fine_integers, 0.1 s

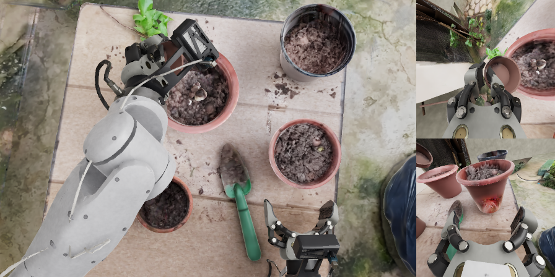R 321 -140 65, 98 14 -11, 13 -98 -14, 119. L 529 153 202, 80 6 -60, -44 -62 -65, 4. Camera 294 41 891, 14 0 -99, 14 -99 1
32096,-13986,6484,-22135,-46,-19520,11935,52945,15313,20152,-22424,10375,-10812,426

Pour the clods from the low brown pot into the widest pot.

32096,-13985,6486,-22139,-47,-19515,12059,52932,17161,19914,-24187,9429,-11382,0
